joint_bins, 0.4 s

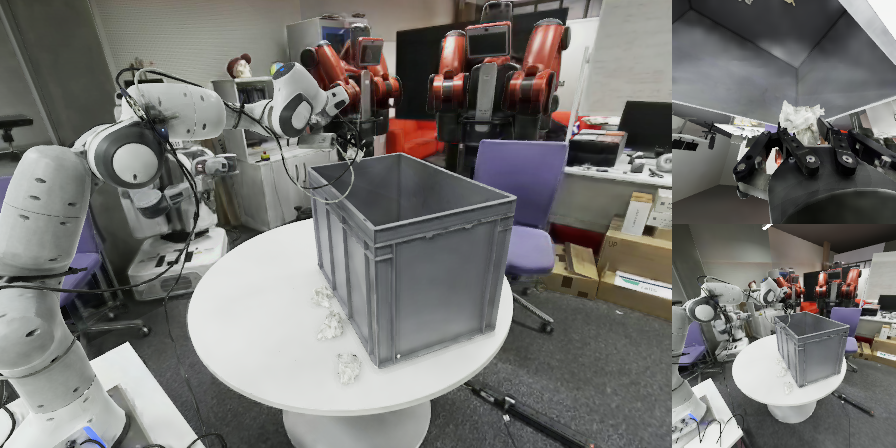R joints -7 29 6 -71 -3 145 -4, 870 -46 507, 70 -4 -72, -2 100 -8, 53. Camera 57 -757 742, 64 65 -41, 68 -73 -7

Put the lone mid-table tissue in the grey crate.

128 122 128 118 128 132 128 255
